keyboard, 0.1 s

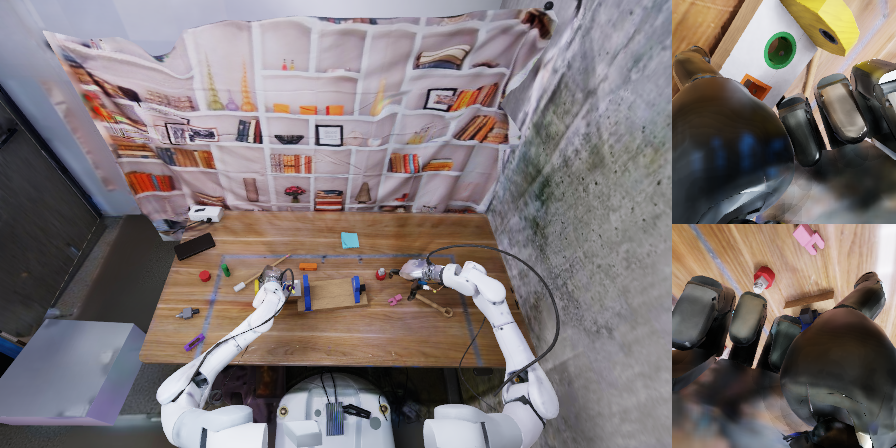R 265 1102 585, -30 94 -18, 52 0 -85, 91, tips 31 -116 241, 30 -226 240, 36 -146 143, 59 -145 137, 72 -151 119. L -225 1222 629, -35 94 -5, -14 0 99, 81, tips -54 129 226, -55 225 223, -21 159 126, 2 160 127, 18 171 111. Camera 1289, 1 78 62, 100 -2 0

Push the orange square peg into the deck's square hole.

L> d2 r9 w1 z3
